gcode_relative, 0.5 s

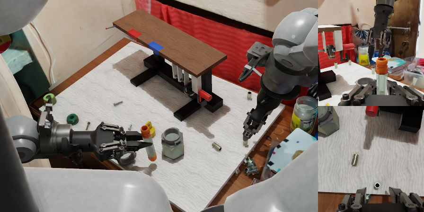R 432 -280 87, 12 22 -97, 87 -50 0, 43. L 367 -42 127, 20 -96 -19, -98 -20 0, 20. Camera -123 -199 736, 69 16 -70, 12 -99 -12

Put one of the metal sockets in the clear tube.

T1 G91 G1 X2.1 Y4.8 Z-20.0 A-0.1 B-0.1 C0.0 S27.9
T2 G91 G1 X0.0 Y0.0 Z0.0 A0.0 B0.0 C0.0 S7.0
